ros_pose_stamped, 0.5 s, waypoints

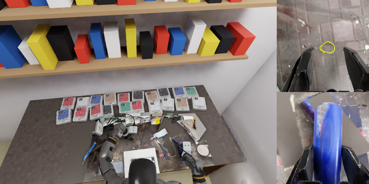R 257 -272 37, 60 -2 -80, -3 -100 0, 36. L 349 77 39, 0 -52 -86, -100 -2 1, 39. Camera -84 19 1079, 64 2 -77, 3 -100 0
right_pose: {position: {x: 0.2571, y: -0.2723, z: 0.0373}, orientation: {x: 0.949, y: -0.013, z: 0.314, w: 0.005}}
right_gripper: {position: 0.0361}
left_pose: {position: {x: 0.3485, y: 0.0773, z: 0.0393}, orientation: {x: 0.689, y: -0.673, z: 0.188, w: 0.193}}
left_gripper: {position: 0.0386}

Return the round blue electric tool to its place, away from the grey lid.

right_pose: {position: {x: 0.2580, y: -0.2393, z: 0.0219}, orientation: {x: 0.949, y: -0.013, z: 0.314, w: 0.001}}
right_gripper: {position: 0.0197}
left_pose: {position: {x: 0.3491, y: 0.0732, z: 0.0136}, orientation: {x: 0.663, y: -0.697, z: 0.182, w: 0.202}}
left_gripper: {position: 0.0392}
